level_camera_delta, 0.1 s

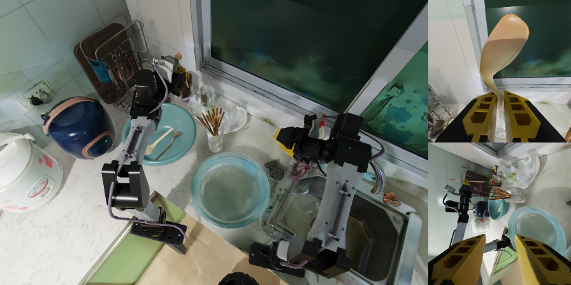R 196 622 369, -68 51 53, 55 83 -8, 45. L -122 606 659, 54 4 84, 84 4 -54, 7. Camera 981, -1 86 51, 100 1 0

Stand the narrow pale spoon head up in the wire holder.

R520507479531492474501 L445534562484474496493
